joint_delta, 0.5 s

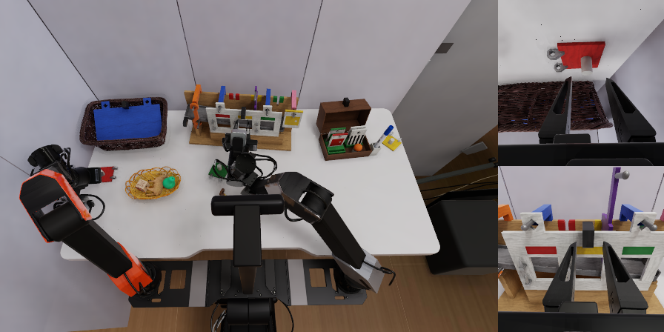R joints 55 133 -74 -78 -60 -16, 421 13 197, 98 -10 15, -10 -100 -1, 28. L joints 38 102 -59 16 -18 -150, 319 521 53, 54 7 -84, -8 100 3, 37. Camera -113 -1 855, 50 -1 -87, -1 -100 0

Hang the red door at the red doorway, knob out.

L471579453502517482499
